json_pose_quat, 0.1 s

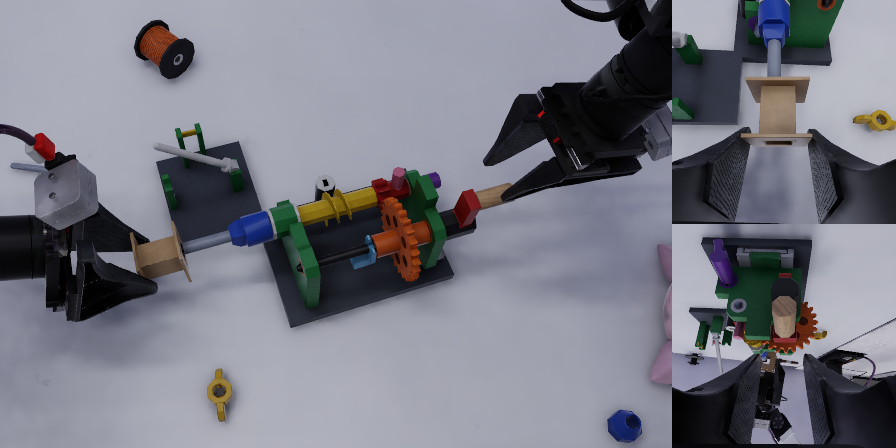R 346 -186 166, -6 33 -94, -95 -31 -5, 34. L 287 169 87, 23 -92 -32, -95 -28 12, 46. Camera 3 12 706, 47 -5 -88, -1 -100 5
{"right": {"position": [0.346, -0.186, 0.166], "rotation": [0.121, -0.800, 0.575, 0.122], "gripper": 0.034}, "left": {"position": [0.287, 0.169, 0.087], "rotation": [0.386, 0.671, -0.458, 0.437], "gripper": 0.046}}

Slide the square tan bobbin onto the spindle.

{"left": {"position": [0.294, 0.163, 0.087], "rotation": [0.364, 0.679, -0.461, 0.440], "gripper": 0.000}}
